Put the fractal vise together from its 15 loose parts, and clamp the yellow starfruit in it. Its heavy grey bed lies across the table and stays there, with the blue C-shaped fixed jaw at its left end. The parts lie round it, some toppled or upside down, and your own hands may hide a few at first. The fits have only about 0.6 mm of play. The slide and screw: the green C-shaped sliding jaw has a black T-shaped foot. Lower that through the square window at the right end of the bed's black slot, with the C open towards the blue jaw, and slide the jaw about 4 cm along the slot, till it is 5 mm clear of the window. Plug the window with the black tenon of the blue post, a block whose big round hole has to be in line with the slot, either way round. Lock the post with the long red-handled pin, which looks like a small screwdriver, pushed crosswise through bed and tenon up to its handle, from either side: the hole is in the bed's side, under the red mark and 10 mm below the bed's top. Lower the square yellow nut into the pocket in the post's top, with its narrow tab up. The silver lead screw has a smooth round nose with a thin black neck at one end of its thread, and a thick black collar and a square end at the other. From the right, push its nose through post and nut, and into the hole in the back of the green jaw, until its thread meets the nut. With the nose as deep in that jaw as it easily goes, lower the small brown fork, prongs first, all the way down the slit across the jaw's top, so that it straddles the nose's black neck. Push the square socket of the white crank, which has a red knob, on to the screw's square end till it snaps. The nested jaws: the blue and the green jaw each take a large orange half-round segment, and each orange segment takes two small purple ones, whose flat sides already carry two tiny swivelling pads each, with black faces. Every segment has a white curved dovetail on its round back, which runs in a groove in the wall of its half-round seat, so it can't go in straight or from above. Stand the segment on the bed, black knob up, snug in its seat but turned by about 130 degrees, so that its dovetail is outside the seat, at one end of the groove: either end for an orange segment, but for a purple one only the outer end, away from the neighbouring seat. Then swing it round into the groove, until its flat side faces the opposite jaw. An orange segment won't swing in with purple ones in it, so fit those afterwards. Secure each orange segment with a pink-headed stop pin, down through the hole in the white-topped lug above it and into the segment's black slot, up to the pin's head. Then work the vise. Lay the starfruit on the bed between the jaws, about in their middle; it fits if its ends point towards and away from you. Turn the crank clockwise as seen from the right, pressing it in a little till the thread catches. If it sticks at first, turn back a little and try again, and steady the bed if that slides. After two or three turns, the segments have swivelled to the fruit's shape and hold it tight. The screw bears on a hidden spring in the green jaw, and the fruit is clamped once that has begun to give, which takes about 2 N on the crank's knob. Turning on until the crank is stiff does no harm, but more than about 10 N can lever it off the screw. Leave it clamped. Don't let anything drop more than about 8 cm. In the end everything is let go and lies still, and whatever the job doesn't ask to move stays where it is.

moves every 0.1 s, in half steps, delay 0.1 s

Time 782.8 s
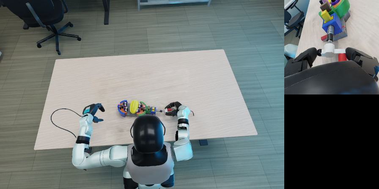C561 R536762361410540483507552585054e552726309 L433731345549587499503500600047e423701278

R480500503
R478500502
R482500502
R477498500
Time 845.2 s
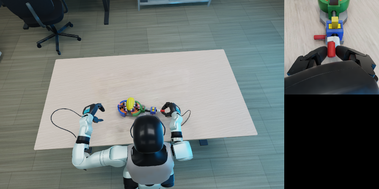C561 R530758359427567510514501599014e544734292 L433731345549587499503500600048e423701278

R500506488
R500510488
R500510488
R497506492
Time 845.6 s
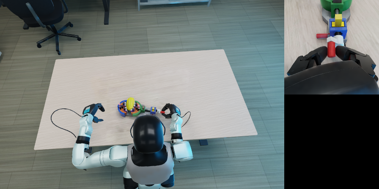C561 R530759357427568510514501599014e544734290 L433731345549587499503500600048e423701278

R497504495
hold
hold
hold
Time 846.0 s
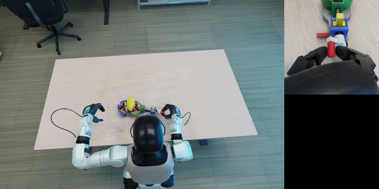C561 R530759356427568510514500599014e544734289 L433731345549587499503500600048e423701278

hold
hold
hold
hold
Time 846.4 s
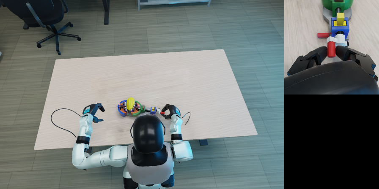C561 R530760356427568510514501599014e544734289 L433731345549587499503500600048e423701278

R501504497
R503510493
R505514492
R503514493
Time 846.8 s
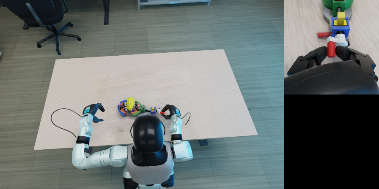C561 R530760356427568510514499599014e544734288 L433731345549587499503500600048e423701278

R503516493
R504518495
R504520495
R503520498
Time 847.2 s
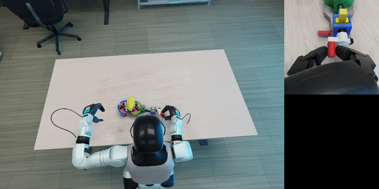C561 R530762355428568510513499599014e544734288 L433731345549587499503500600048e423701278

R503520498
R503520498
R504518502
R503518505
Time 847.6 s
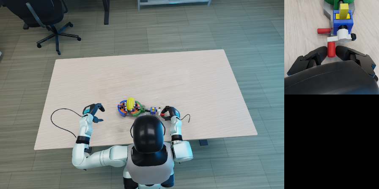C561 R530765355427568510513499599014e544734288 L433731345549587499503500600048e423701278

R503518505
R504516507
R505516509
R505514509
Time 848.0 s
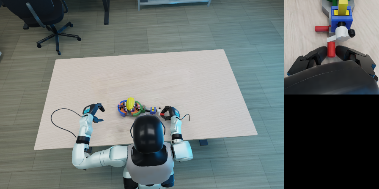C561 R530767356428568510513499599014e545734290 L433731345549587499503500600048e423701278

R505512509
R505512511
R505510511
R506508513
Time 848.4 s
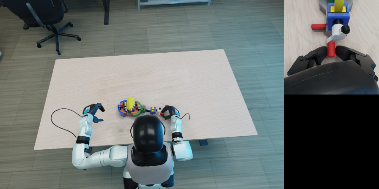C561 R530768358428568510513499599014e545734292 L433731345549587499503500600048e423701278

R506506513
R500500500500500500491
R500500500
hold
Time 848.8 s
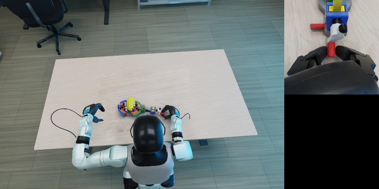C561 R530769359427568510513499599014e545734292 L433731345549587499503500600048e423701278

hold
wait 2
R504502507
R506504510
R508506514498502501491
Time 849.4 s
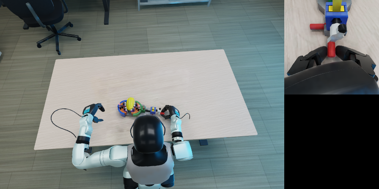C561 R530769359427568510513499599014e545733293 L433731345549587499503500600048e423701278

R500500500500500500491
R500500500
hold
hold
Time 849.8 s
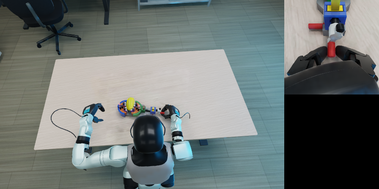C561 R530769360428568510512499599014e546733294 L433731345549587499503500600048e423701278

hold
R504502507500500496491
R506502513497502492491
R500500500500500500491
R500500500
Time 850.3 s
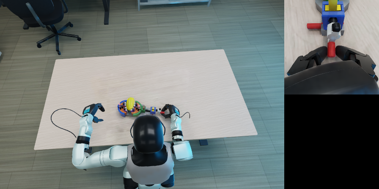C561 R531769361428569510513500599014e546733294 L433731345549587499503500600048e423701278

hold
hold
hold
hold
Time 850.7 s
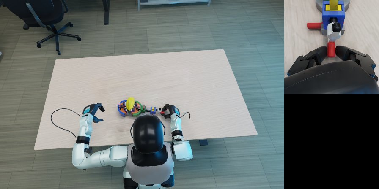C561 R531769360428569509512499599014e546733294 L433731345549587499503500600048e423701278

R499498498497500495491
R499496498496500490491
R502496499496502486491
R499496498498502485491
R499498498499502487491
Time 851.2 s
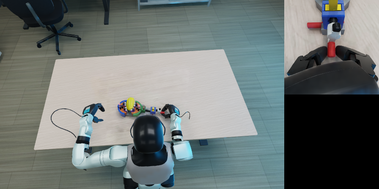C561 R531768360431572509513501599014e545733294 L433731345549587499503500600048e423701278

R499500498500500488491
R497500499500498493491
hold
hold
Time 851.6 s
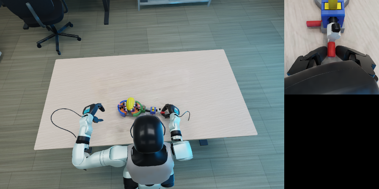C561 R531768360436576509514500599014e545733294 L433731345549587499503500600048e423701278

hold
R500500504
R504500510
R506500513
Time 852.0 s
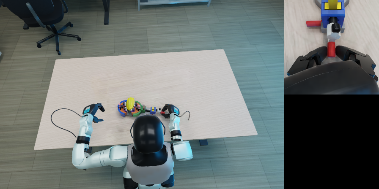C561 R531768360436576508513500599014e545733294 L433731345549587499503500600048e423701278

R507500515
R505498516
R505496516
R506496513
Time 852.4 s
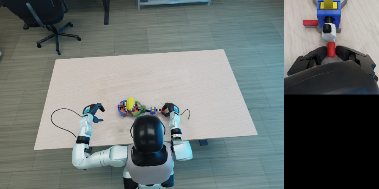C561 R531769363437577507511500599013e545732297 L433731345549587499503500600048e423701278

R506492513
R505490516
R505488516
R506488513
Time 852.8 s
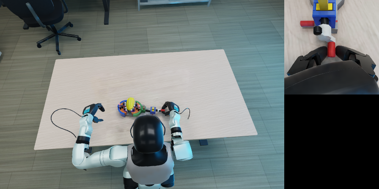C561 R531768365437577507511500599013e546732299 L433731345549587499503500600048e423701278

R506486513
R507486512
R506484510
R505482509
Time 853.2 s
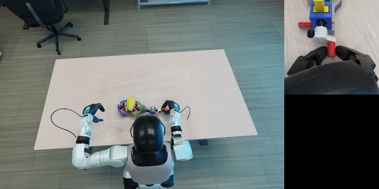C561 R532766366437577507511501599013e546731300 L433731345549587499503500600048e423701278

R505480509
R505478509
R504478507
R504480507
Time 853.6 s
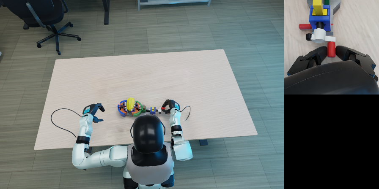C561 R532764367436577507512501599013e546731300 L433731345549587499503500600048e423701278

R504480502
R503480501
R503482501
R503484498
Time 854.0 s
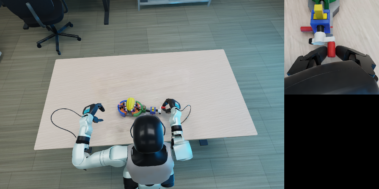C561 R532761367436576507512501599013e546731300 L433731345549587499503500600048e423701278

R504484495
R504484495
R505486492
R504488491
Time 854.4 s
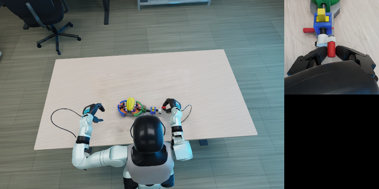C561 R533759366435576507512501599013e546732299 L433731345549587499503500600048e423701278

R502488492
R504490491
R503490489
R503490489
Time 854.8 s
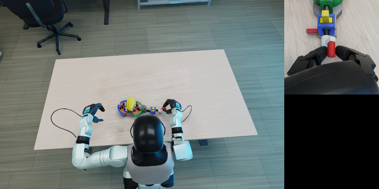C561 R533757364435576507512501599013e546732297 L433731345549587499503500600048e423701278

R503492489
R502494487
R503496489
R503496489
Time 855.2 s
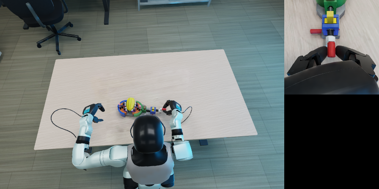C561 R532757361435576507512501599013e546733295 L433731345549587499503500600048e423701278

R503498486
R503500486
R502502487
R503504489
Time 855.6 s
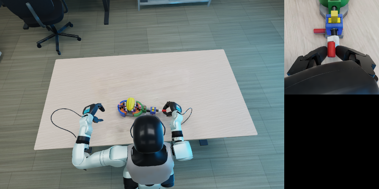C561 R532757359435576507512501599013e546733293 L433731345549587499503500600048e423701278

R503504489
R503506489
R504508491
R502508492
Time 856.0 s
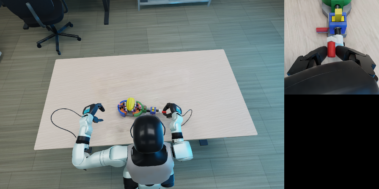C561 R532758357436576508513501599013e546734291 L433731345549587499503500600048e423701278

R502504496
R503502498
hold
hold
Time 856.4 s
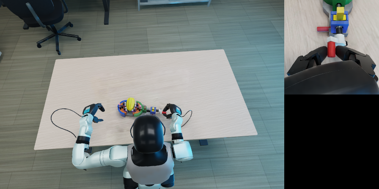C561 R532759356436576508513500599013e546734290 L433731345549587499503500600048e423701278

R504506495
R505510492
R505514492
R503512493
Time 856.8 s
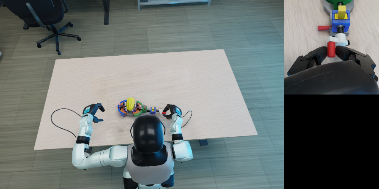C561 R533759355436577508512499599013e546734289 L433731345549587499503500600048e423701278

R503516493
R504516495
R502518496
R503518498
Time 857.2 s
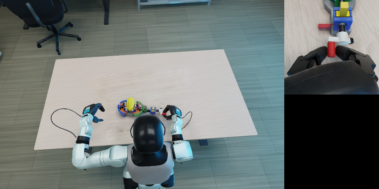C561 R533761355436577508512499599013e546734288 L433731345549587499503500600048e423701278

R503520498
R503518498
R503518501
R504518502
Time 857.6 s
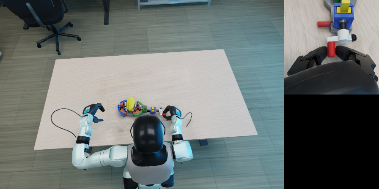C561 R533764355437577509512499599013e546734288 L433731345549587499503500600048e423701278

R505518504
R504516507
R505516509
R505514509
